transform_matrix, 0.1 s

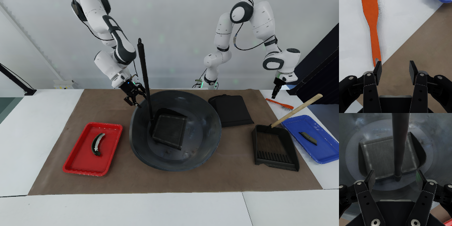R 478 -165 214, 37 64 -67, 86 -51 -1, 72. L 308 840 100, 21 23 -95, 70 -71 -1, 52. Camera 977 -40 803, -58 4 -81, 3 100 3
right matrix: 0.349 0.860 0.373 0.478 0.573 -0.511 0.640 -0.165 0.741 -0.009 -0.671 0.214; gripper: 0.072
left matrix: 0.683 0.699 0.213 0.308 0.661 -0.715 0.228 0.840 0.312 -0.015 -0.950 0.100; gripper: 0.052

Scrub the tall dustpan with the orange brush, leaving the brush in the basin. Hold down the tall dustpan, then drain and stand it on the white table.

right matrix: 0.337 0.860 0.385 0.484 0.565 -0.511 0.648 -0.165 0.753 -0.001 -0.658 0.217; gripper: 0.073
left matrix: 0.644 0.730 0.230 0.293 0.683 -0.683 0.259 0.867 0.346 -0.010 -0.938 0.081
